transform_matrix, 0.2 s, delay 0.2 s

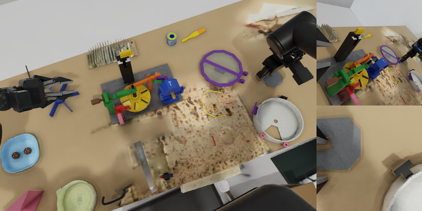R 412 -557 13, 0 0 -100, -10 100 0, 52. L 541 182 230, 13 -84 -52, -78 24 -58, 25. Camera 167 39 822, 33 -14 -93, -38 -92 0
right matrix: -0.995 -0.098 -0.002 0.412 -0.098 0.995 -0.003 -0.557 0.002 -0.003 -1.000 0.013; gripper: 0.052
left matrix: -0.615 -0.778 0.127 0.541 -0.480 0.242 -0.843 0.182 0.625 -0.580 -0.522 0.230; gripper: 0.025

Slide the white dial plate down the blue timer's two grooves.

right matrix: -0.995 -0.097 -0.002 0.411 -0.097 0.995 -0.003 -0.557 0.003 -0.003 -1.000 0.012; gripper: 0.049
